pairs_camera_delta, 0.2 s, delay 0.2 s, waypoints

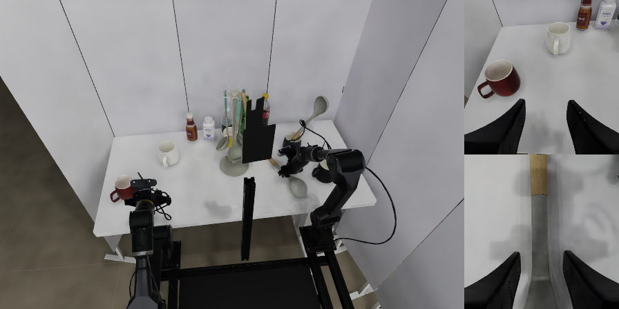R 253 86 1324, -18 40 90, 89 -33 32, 43. L -295 136 1038, -17 -23 96, 99 -4 16, 43. Camera 1044, 0 -70 -71

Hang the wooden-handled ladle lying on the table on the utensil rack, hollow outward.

R: position x=-4 y=+3 z=+10 rotation rx=+0.3 ry=-0.5 rz=+0.4 grip=-43 | L: position x=+0 y=+1 z=+0 rotation rx=+0.0 ry=-0.2 rz=+0.0 grip=+1
